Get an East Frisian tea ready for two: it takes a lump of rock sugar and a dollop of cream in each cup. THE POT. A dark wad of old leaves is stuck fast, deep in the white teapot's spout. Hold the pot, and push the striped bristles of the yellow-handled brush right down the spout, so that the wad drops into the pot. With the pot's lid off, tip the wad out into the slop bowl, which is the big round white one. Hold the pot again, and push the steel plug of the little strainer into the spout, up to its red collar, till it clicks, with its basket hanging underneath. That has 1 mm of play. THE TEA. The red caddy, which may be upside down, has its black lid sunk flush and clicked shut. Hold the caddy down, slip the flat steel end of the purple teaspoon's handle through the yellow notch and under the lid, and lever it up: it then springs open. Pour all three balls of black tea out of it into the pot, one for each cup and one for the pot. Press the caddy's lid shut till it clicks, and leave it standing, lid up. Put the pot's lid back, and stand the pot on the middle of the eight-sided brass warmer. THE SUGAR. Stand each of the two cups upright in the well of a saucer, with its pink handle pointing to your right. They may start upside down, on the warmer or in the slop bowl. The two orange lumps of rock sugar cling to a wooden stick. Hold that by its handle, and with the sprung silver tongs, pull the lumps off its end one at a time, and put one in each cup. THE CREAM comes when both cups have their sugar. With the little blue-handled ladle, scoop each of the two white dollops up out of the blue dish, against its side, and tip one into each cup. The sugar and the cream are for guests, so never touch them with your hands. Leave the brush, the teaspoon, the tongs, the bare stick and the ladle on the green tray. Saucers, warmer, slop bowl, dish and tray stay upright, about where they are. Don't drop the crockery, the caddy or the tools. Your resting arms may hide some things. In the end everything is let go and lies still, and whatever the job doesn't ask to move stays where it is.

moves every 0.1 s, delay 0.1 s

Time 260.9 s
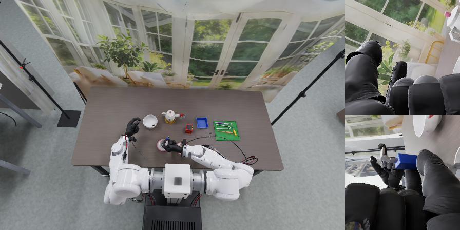C561 R495822378455568558588546514008e608779311 L445805409562437546508564576028e427789283

R501487503492500496495
R500483503
R514489505497503502495
R526495506494506504495
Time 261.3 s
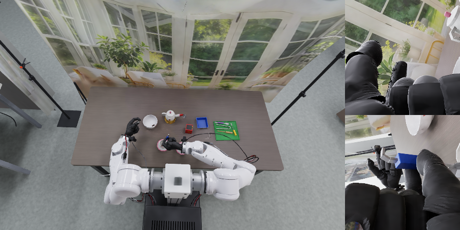C561 R497817379458576550589545508008e611776311 L445805409562437546508564576028e427789283

R535502507491508504495
R536503507490509505495
R532504506492508504495
R533504506492508504495
